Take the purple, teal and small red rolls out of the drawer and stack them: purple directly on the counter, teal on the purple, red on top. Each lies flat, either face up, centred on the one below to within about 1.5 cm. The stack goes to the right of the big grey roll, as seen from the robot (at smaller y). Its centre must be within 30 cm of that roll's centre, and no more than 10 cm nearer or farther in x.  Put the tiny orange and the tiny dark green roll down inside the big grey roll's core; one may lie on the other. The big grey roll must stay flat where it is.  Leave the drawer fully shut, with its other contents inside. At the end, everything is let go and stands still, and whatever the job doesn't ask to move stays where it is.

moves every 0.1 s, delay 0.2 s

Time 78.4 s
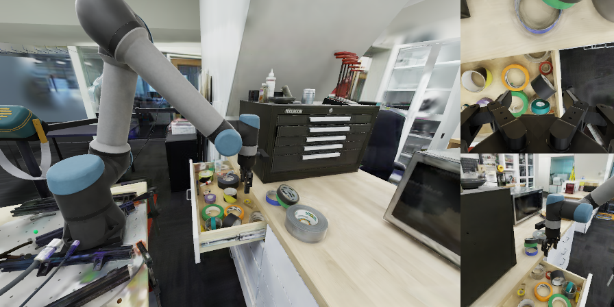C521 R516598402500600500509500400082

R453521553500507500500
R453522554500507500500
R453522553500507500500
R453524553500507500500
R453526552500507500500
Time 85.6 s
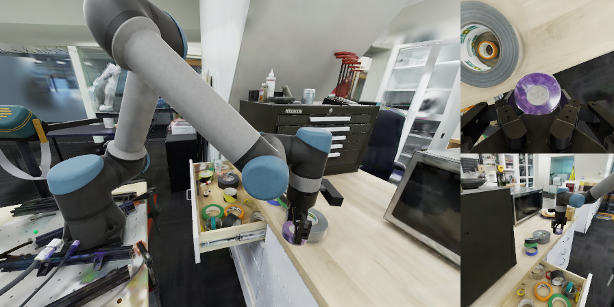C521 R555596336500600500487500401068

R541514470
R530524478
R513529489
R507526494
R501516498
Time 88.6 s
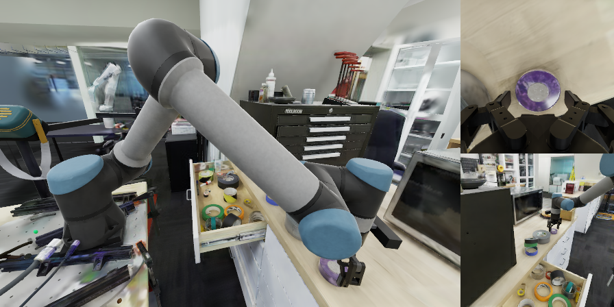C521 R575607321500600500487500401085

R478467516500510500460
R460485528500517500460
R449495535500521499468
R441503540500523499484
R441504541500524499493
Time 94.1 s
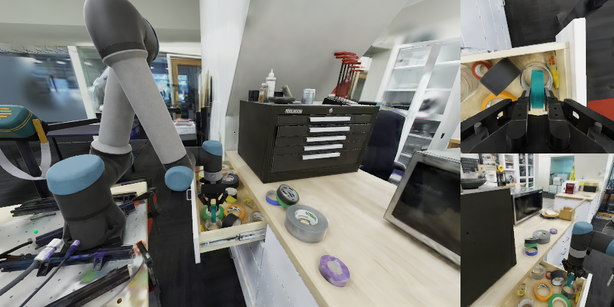C521 R487616390499600500401499488019

R522447476
R535465460
R542475452
R548486445
R548488444
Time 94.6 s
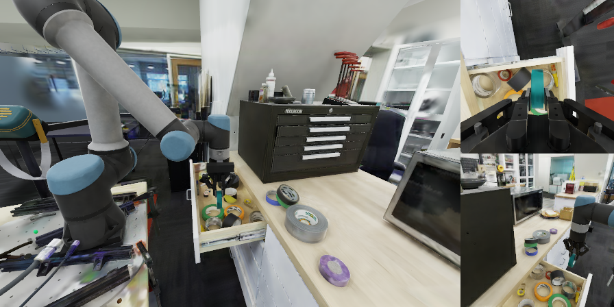C521 R496595380500600500401500488019

R548490444
R548489443
R548490444
R548490444
R548491445
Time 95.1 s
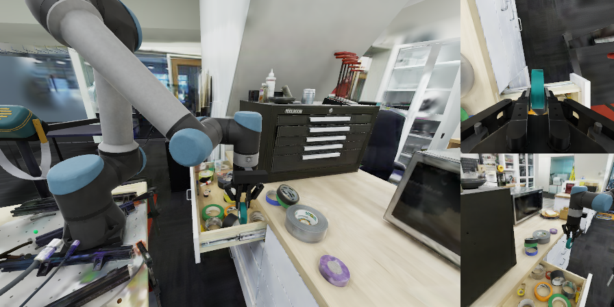C521 R517589355500600500401500488019

R549491445
R550493446
R551495447
R553498449
R554499449
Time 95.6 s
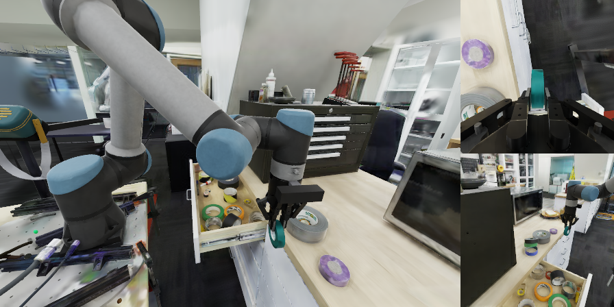C521 R539585330500600500401500488019

R557502452
R558504454
R559508458
R559509460
R548514468
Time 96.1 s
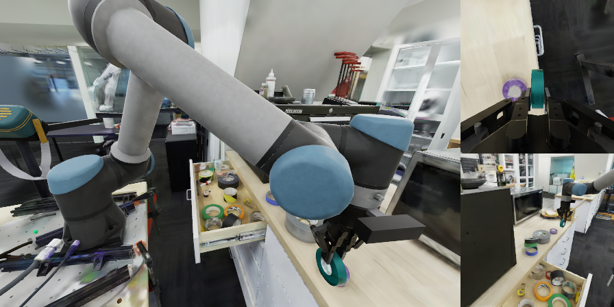C521 R567585306500600500401500488019

R537518475
R518522486
R510523492
R501516498
R501508499
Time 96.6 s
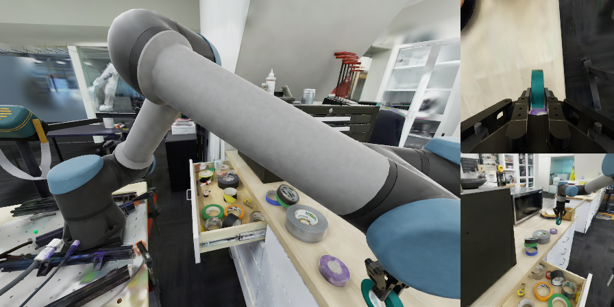C521 R582592297500600500401500488019

R500502499
hold
R499502499
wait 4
R500505500
R500509500
R500512500
R499511500
R499507500
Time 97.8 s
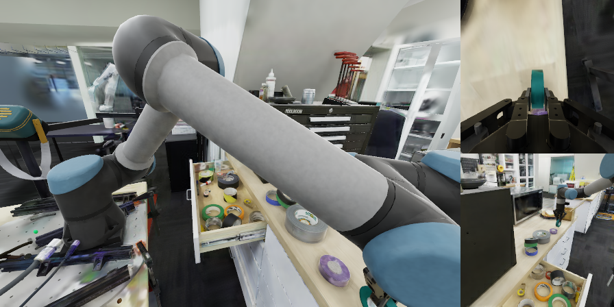C521 R583596296500600500401500488019

R499503500
hold
hold
R500501500500500500540
R500501500500500500540
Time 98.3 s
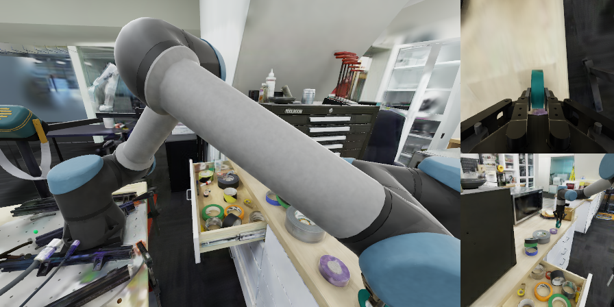C521 R583598296500600500401500488019

R500500500500500500540
R499500500500500500540
R500500500500500500540
R500500500500500500528
R501499500500500500515
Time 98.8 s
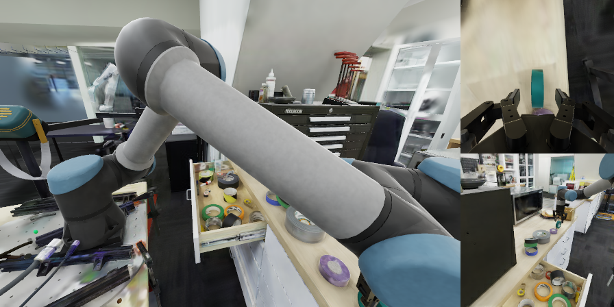C521 R582599296500600500401500488063

hold
hold
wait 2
R499499501498496497500
R498499501496492494500
R497499502490481487500
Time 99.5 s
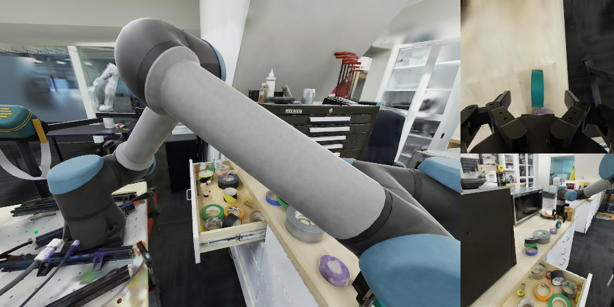C521 R582599296500600500401500488085

R497498503486474482500
R494498504482467477500
R494498504482466476500
R493498502481465475500
R494498501481466476500
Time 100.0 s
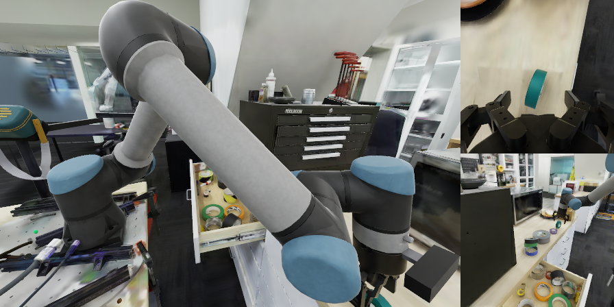C521 R580599297526596486413517453085

R493499499481466476500
R493501499482466476500
R493504497482465476500
R494505497482465476500
R496506496481466476500
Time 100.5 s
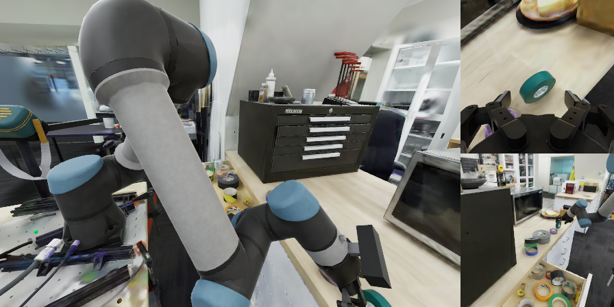C521 R577599297571569489465521408085

R497506496482467477500
R507509498487477484500
R517512500493486490500
R521512502498496497500
R517510503
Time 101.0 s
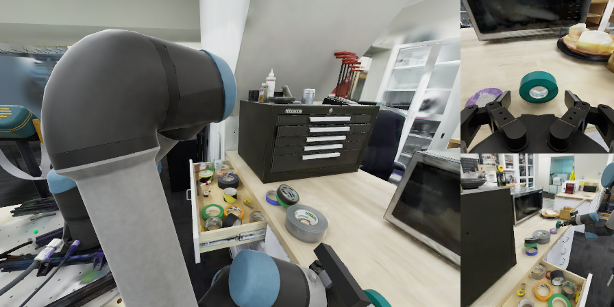C521 R578602295588546509509502400085

R509504503
R504502502
hold
hold
R500500501500500500460
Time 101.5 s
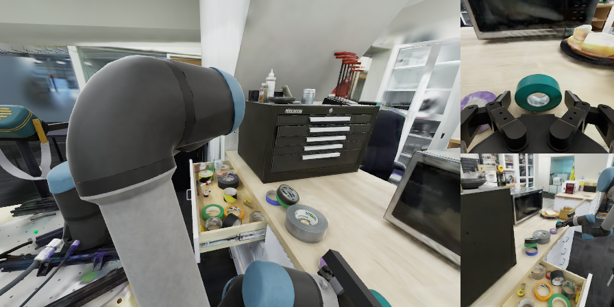C521 R583605296589544511512500401085

R500500501500500500460
R500500501500500500460
R500500501500499500460
R500500500500500500460
R500500500500500500460
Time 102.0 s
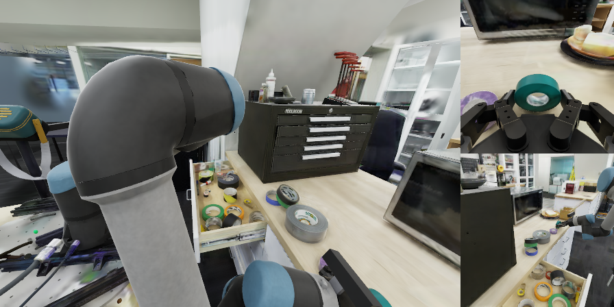C521 R583605296589544511512500401070

R500493501
R499487502
R498484507498500511490
R497487511497500522490
R495488518495499535490
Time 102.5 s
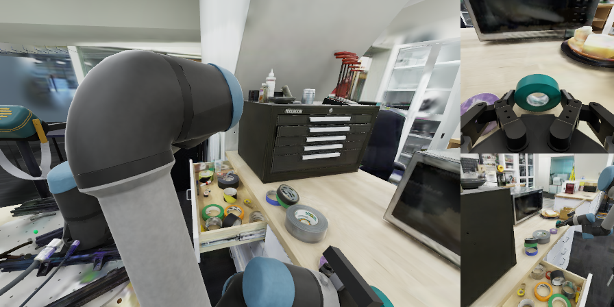C521 R583603297588546511512501401070

R494488521495499538490
R493488524494499541490
R493490523494500540490
R494492523493500540490
R494494522494500540490
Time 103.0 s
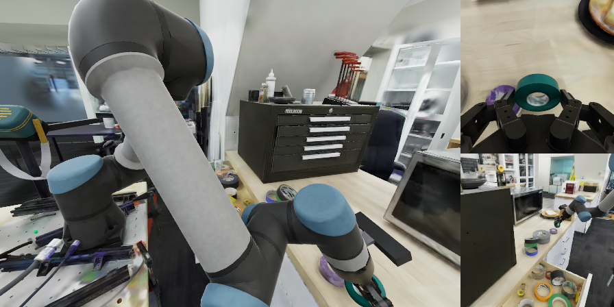C521 R580600306545589507512501401070

R495497523494499540490
R494501523494499541490
R494504522494499539490
R494505520495500537490
R496505515496500527490
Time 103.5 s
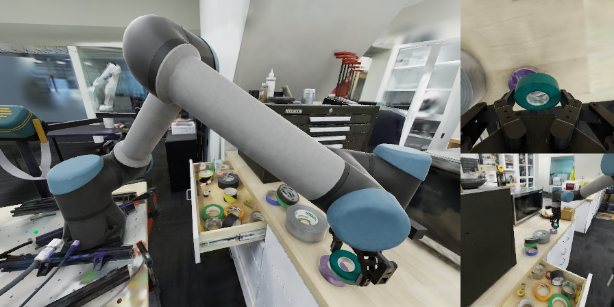C521 R577599316488599499512500401070

R498503510497500518490
R500501504499500507490
hold
hold
hold
